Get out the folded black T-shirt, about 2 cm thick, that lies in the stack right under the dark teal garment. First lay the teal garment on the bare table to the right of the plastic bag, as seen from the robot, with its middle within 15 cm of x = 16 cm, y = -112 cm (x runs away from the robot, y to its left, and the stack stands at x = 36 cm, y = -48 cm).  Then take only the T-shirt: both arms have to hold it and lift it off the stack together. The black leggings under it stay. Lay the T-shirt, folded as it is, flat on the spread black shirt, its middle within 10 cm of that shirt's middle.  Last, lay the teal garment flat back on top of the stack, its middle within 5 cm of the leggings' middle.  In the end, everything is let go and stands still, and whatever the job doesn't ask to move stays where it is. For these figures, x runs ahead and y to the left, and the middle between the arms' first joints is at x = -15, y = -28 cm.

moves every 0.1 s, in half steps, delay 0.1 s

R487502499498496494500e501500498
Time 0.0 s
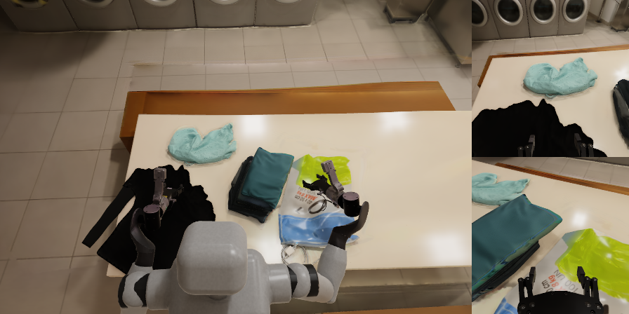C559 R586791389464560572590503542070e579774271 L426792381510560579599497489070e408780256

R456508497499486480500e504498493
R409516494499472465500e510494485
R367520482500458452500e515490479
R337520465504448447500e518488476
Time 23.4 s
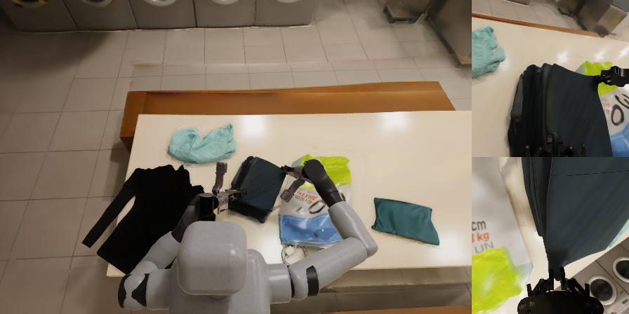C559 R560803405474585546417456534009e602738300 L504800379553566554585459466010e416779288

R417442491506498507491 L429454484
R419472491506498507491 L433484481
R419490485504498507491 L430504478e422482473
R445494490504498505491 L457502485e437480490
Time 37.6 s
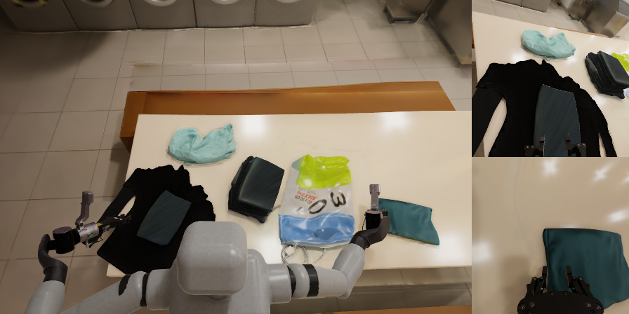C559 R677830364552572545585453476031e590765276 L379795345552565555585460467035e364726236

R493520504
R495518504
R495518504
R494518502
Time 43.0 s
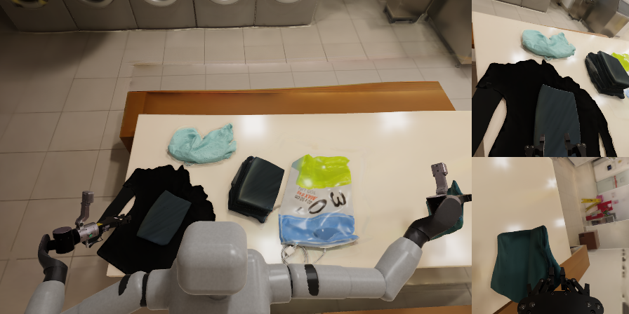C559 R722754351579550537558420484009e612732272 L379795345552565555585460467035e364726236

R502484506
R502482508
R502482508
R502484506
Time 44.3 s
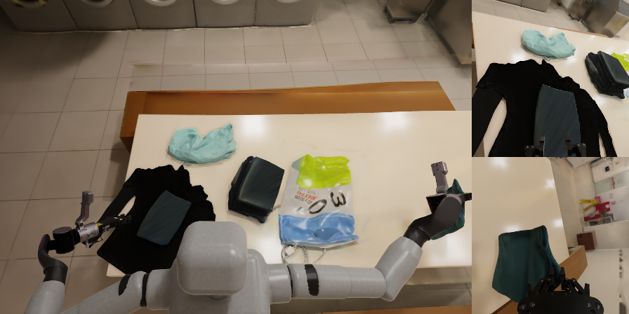C559 R722752351579548537557419485009e612731272 L379795345552565555585460467035e364726236

R438486569503480503491e497512503
R403480595504472505491e493520504
R378472608502466506491e492524508
R355452614503460503491e491526511
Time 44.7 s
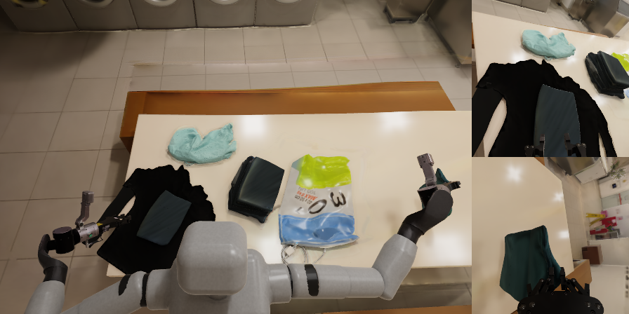C559 R710750363573551546560421492009e611734273 L379795345552565555585460467035e364726236

R335442609502456501491e489528513
R322436594504458501491e487530514
R320428576506460498491e486530516
R325426556505462495491e486528518
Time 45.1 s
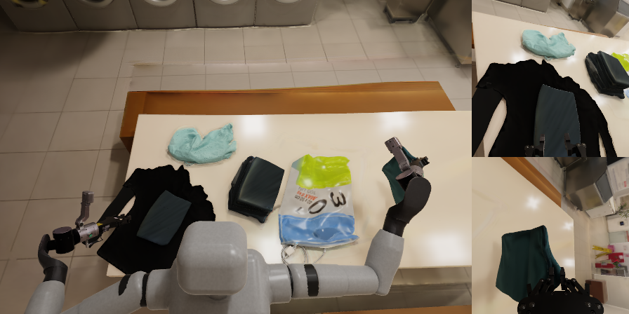C559 R679739383556551565562422509009e609739275 L379795345552565555585460467035e364726236

R338430538504466493491e486524518
R354436521504470493491e486520518
R378448510503476495491e488518518
R410460504503484495491e492514515
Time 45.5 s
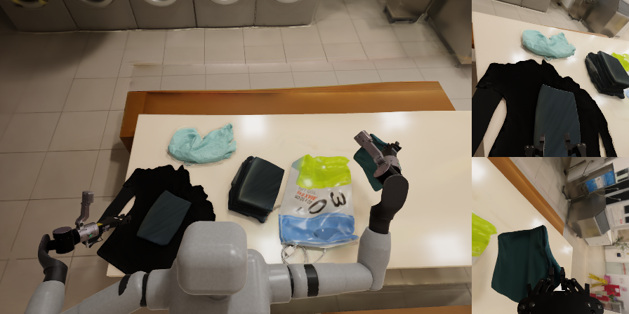C559 R643724391539548579553419523009e606744279 L379795345552565555585460467035e364726236

R447476502503490497491e494508508
R476494502e497506503
R492502502
hold
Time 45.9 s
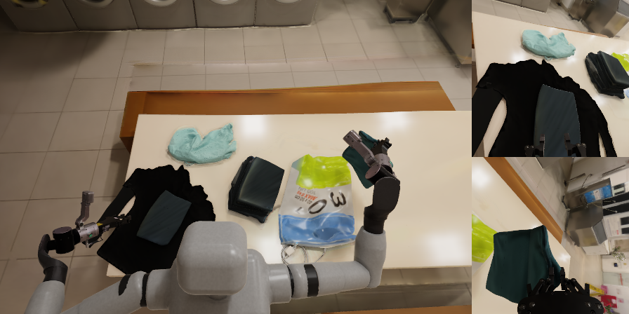C559 R634720391535546582551417524009e605745280 L379795345552565555585460467035e364726236

hold
hold
hold
hold
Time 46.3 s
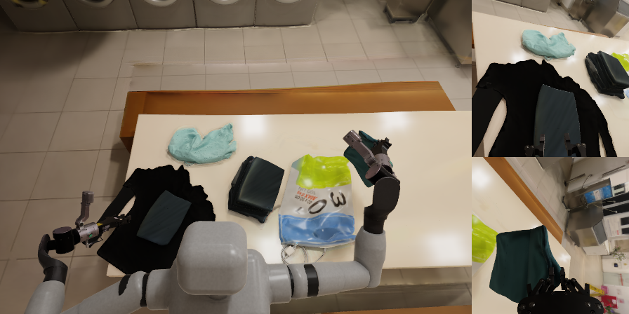C559 R634720391535546582551417524009e605745281 L379795345552565555585460467035e364726236

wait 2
R493504506e499502502
R475514521498492501491e494504510
R449526543499484502491e491508521
R422534563499478504491e486512533
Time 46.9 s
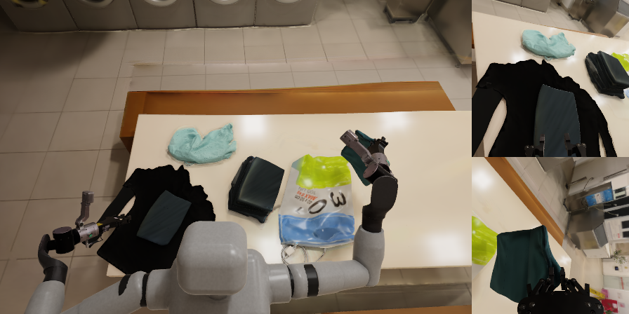C559 R631720393533546582550417526009e605746281 L379795345552565555585460467035e364726236

R395538578499472504491e481512545
R368536588499466504491e477508554
R347530591501462502491e475504561
R331520587502460501491e472500566
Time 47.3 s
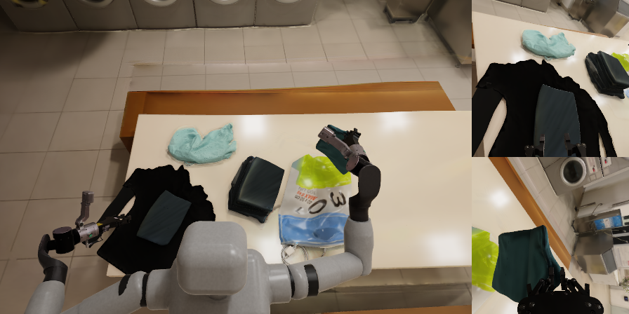C559 R607729410512547587545419537009e601748291 L379795345552565555585460467035e364726236

R320510578502460499491e472494566
R319502568503460497491e472488566
R326494553505462495491e473484561
R343492540505466495491e475482554
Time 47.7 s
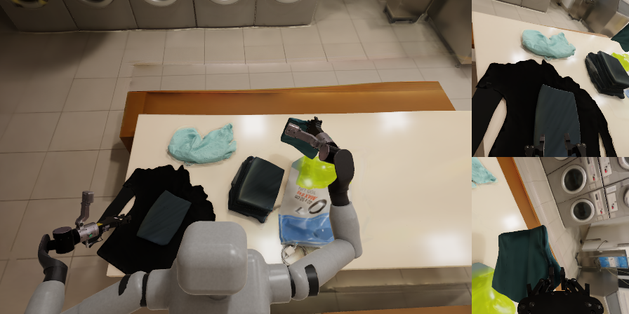C559 R571731425487546588532418547009e595747303 L379795345552565555585460467035e364726236

R367490528505472495491e477482546
R403492518503480495491e482484534
R442496509501488498491e491490519
R478498504e496496507
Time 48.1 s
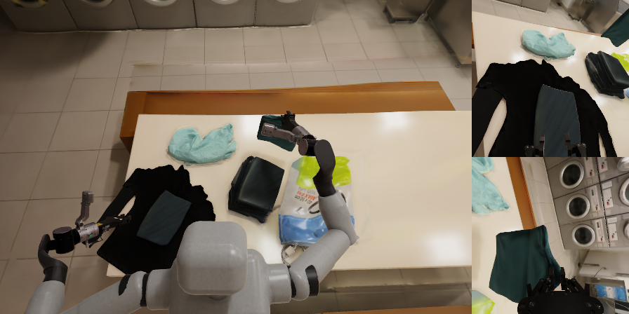C559 R546730430473544586520416550009e591744311 L379795345552565555585460467035e364726236

hold
hold
hold
hold
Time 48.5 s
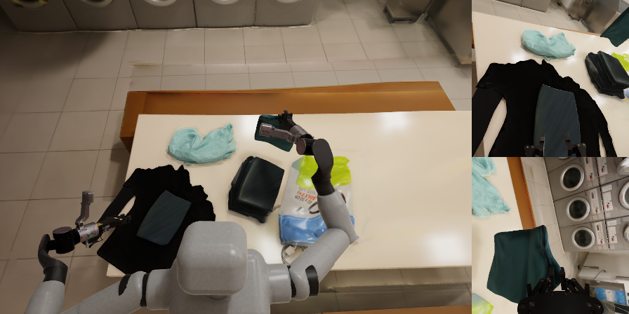C559 R545729430472544585519415550009e591743312 L379795345552565555585460467035e364726236

R492520479496500501491
R484538457493500504491
R484548448489500505491
R486548448490500503491
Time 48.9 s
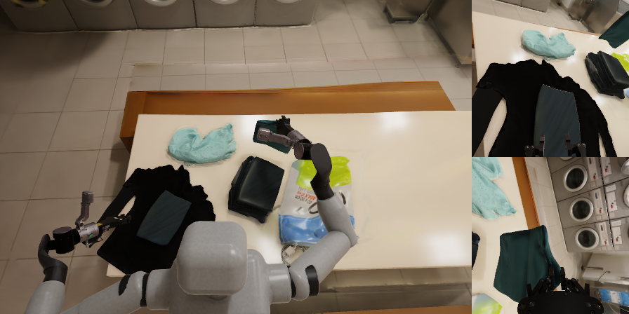C559 R542734425471546584520418553009e592746309 L379795345552565555585460467035e364726236

R485548446490500503491
R483548446489502505491
R486546448489502505491
R483546446490500503491
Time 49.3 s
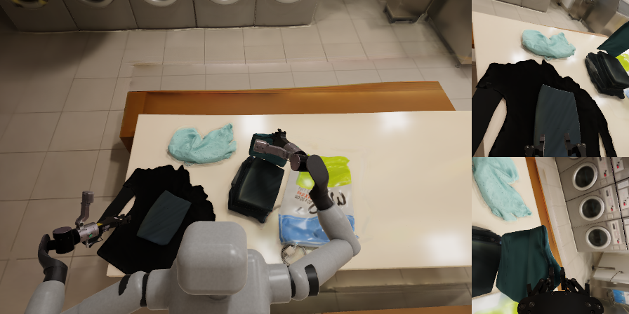C559 R538744414470552580523422559009e594749302 L379795345552565555585460467035e364726236

R486546448490500503491
R483548446491500505491
R485548446491502505491
R483548446488502503491
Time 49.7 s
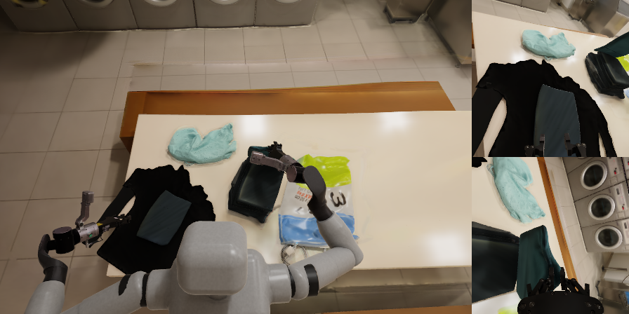C559 R534753404468556577525427563009e596752295 L379795345552565555585460467035e364726236

R483548446488500503491
R483550446489500505491
R484552448489500505491
R484552448488500503491
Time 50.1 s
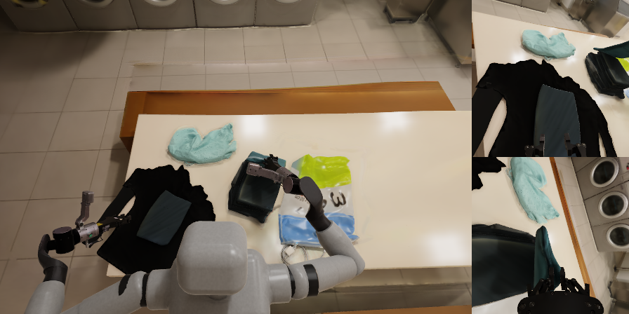C559 R530762393466560572527432569009e597755288 L379795345552565555585460467035e364726236

R484554448488502503491
R482554449489502505491
R483556451489500505491
R484556450488500503491
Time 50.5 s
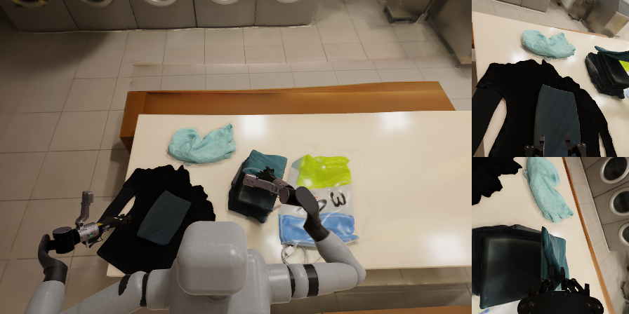C559 R527771385465564569528437572009e597757282 L379795345552565555585460467035e364726236

R485556452488500503491
R483558453489500505491
R483562451489500505491
R483562453488500503491
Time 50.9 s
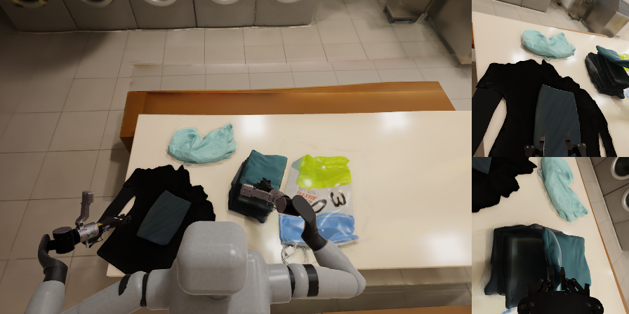C559 R523783375463568564530444577009e596760273 L379795345552565555585460467035e364726236

R484564455490500503491
R482568455490500503491
R484566457488498503491
R490544472492498502491
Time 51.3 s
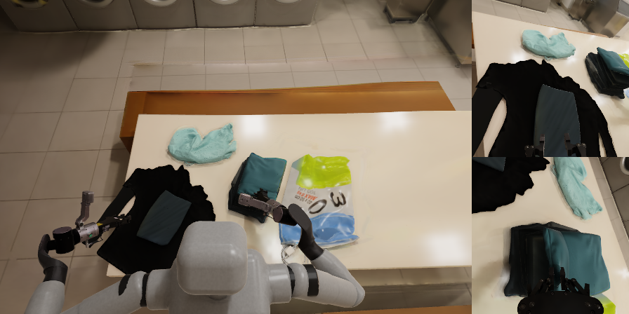C559 R521793368462570561532448579009e594762267 L379795345552565555585460467035e364726236

R495538481
R495538483496500501491
R495540481494500502491
R496532486
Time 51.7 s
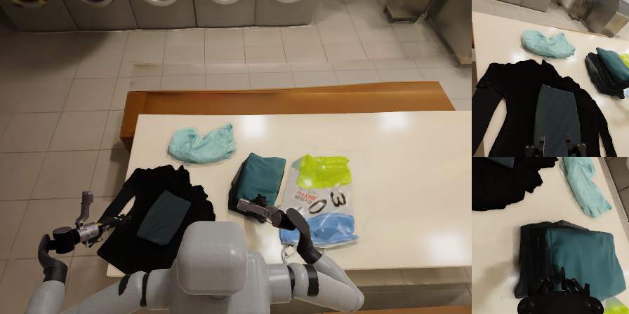C559 R519801364461571559532450581009e593762263 L379795345552565555585460467035e364726236

R496528486
R497524488496500501491
R497522488
R497520490
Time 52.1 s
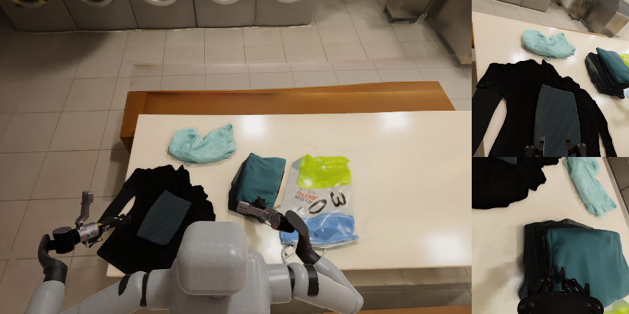C559 R518805363461571558532451581009e592763261 L379795345552565555585460467035e364726236

R497520488
R497520488496500501491
R497518488
R498512492
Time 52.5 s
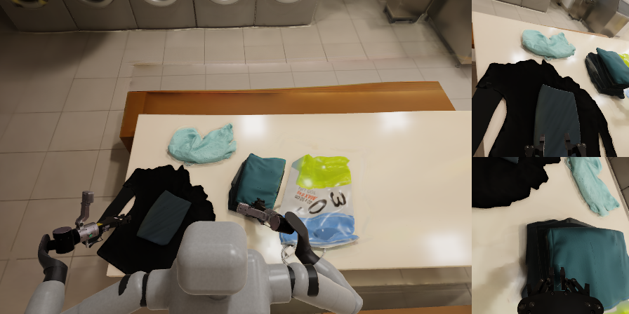C559 R518808362461571558532452581009e592763260 L379795345552565555585460467035e364726236

R498508492
R498506494
R498506494
R498506494
R498506494
R499504496
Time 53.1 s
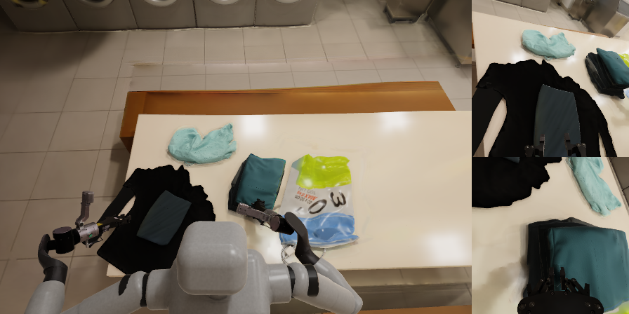C559 R518809362461572557532452582009e591763260 L379795345552565555585460467035e364726236

hold
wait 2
R500498500500500500527
R500494500500500500527
R501482502500500500522
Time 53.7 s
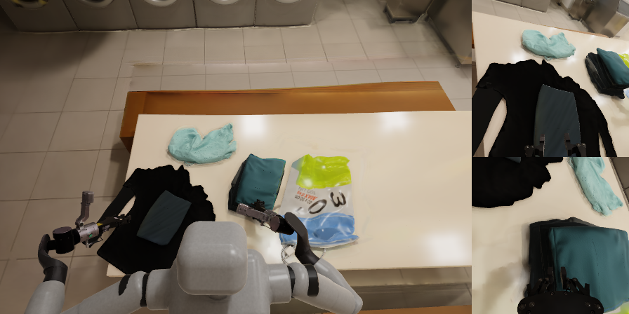C559 R518809361460572557532453582021e592763260 L379795345552565555585460467035e364726236

R504472505499500498506
R508438514
R510408520
R509394525506500500500
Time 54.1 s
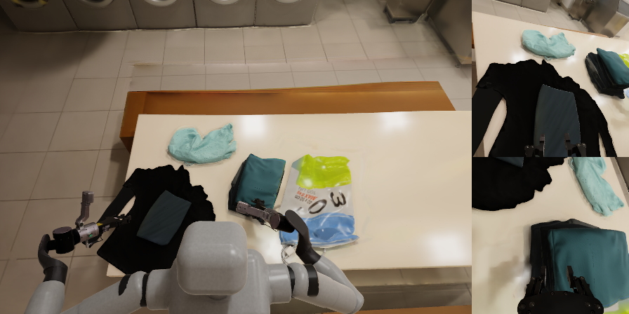C559 R517802361460574554532455584035e593762262 L379795345552565555585460467035e364726236

R508394523506500500500
R509432518506502498500
R506470515506502498500
R504492507
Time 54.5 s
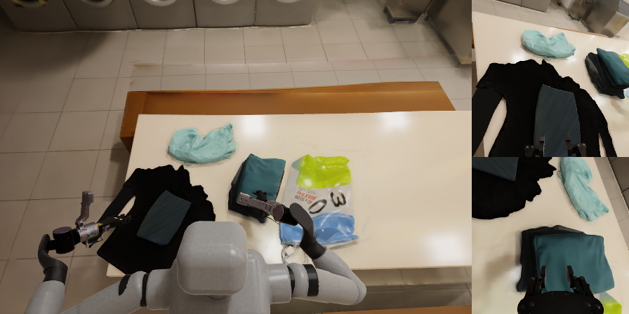C559 R518788363460573556532454583035e595760269 L379795345552565555585460467035e364726236

R504494505
R504496505
R503496503
R503496503
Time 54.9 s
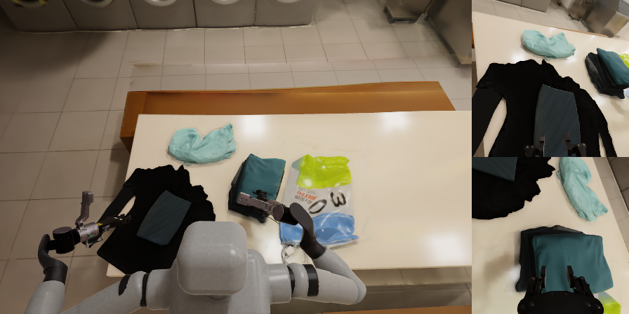C559 R518787363460573556532454583035e595760269 L379795345552565555585460467035e364726236

R503496503
hold
hold
hold
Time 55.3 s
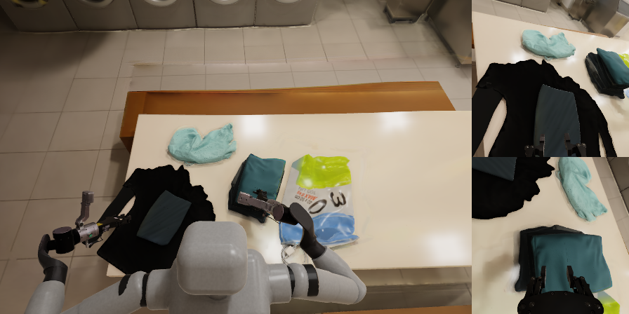C559 R519787364460573556532454583035e596760269 L379795345552565555585460467035e364726236

hold
hold
hold
hold
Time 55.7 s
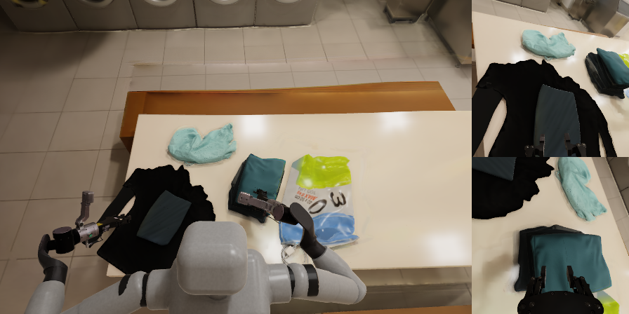C559 R519787364461573556532453582035e596760269 L379795345552565555585460467035e364726236

hold
hold
hold
hold
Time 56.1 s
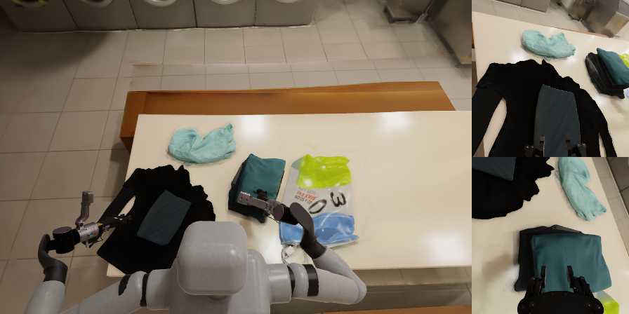C559 R519787364461573556532453582035e596760269 L379795345552565555585460467035e364726236

done
